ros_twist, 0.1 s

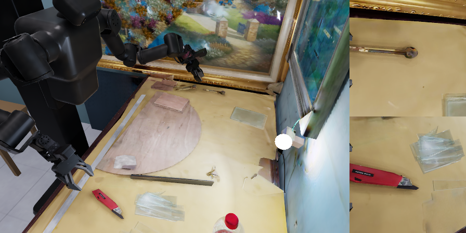R 179 -352 98, 61 -3 -79, -18 -98 -11, 59. L 448 529 107, 57 5 -82, -8 -99 -12, 45. Camera 638 -755 834, -21 75 -63, 96 28 1

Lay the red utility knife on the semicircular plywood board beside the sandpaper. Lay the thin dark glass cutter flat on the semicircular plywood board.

right_twist: {linear: {x: -0.014, y: 0.004, z: -0.010}, angular: {x: -0.07, y: 0.07, z: -0.08}}
right_gripper: {position: 0.058}
left_twist: {linear: {x: 0.008, y: 0.012, z: -0.008}, angular: {x: 0.03, y: 0.08, z: 0.08}}
left_gripper: {position: 0.044}
